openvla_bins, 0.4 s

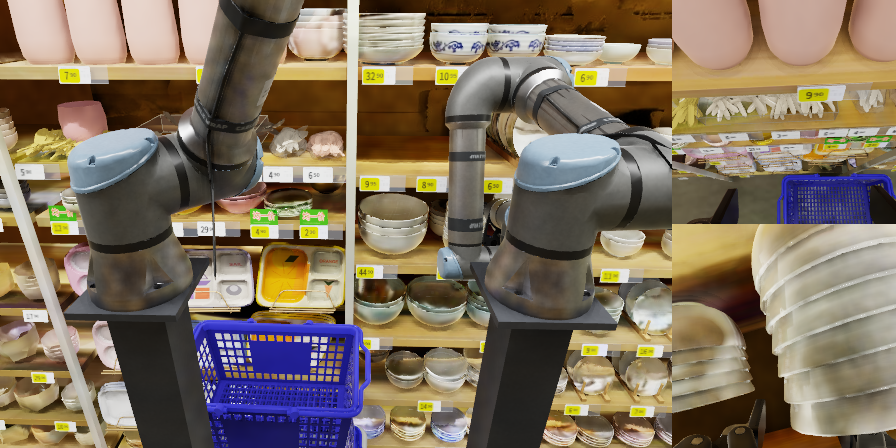R 433 -44 1273, 6 -12 99, -96 -30 2, 50. L -351 -453 845, -1 57 82, 100 5 -3, 88. Camera 399, 0 -90 -44

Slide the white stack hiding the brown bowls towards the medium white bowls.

129 128 131 125 127 127 146 128 128 128 128 128 128 255
